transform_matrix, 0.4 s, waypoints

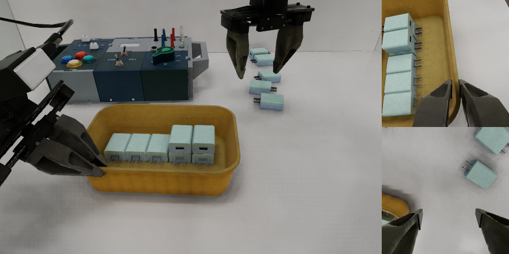R 345 -125 109, -1 -1 -100, 34 -94 1, 67. L 143 124 59, -2 -72 -69, -98 16 -13, 6. Camera -101 -9 310, 80 2 -60, 1 -100 -2
right matrix: 0.941 0.339 -0.007 0.345 0.339 -0.941 -0.011 -0.125 -0.010 0.008 -1.000 0.109; gripper: 0.067
left matrix: -0.201 -0.979 -0.023 0.143 -0.675 0.155 -0.721 0.124 0.710 -0.129 -0.692 0.059; gripper: 0.006

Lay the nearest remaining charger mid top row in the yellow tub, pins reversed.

right matrix: 1.000 0.010 0.002 0.380 0.010 -1.000 0.000 -0.158 0.002 0.000 -1.000 0.102; gripper: 0.068
left matrix: -0.200 -0.980 -0.024 0.143 -0.675 0.155 -0.721 0.124 0.710 -0.128 -0.692 0.059; gripper: 0.000
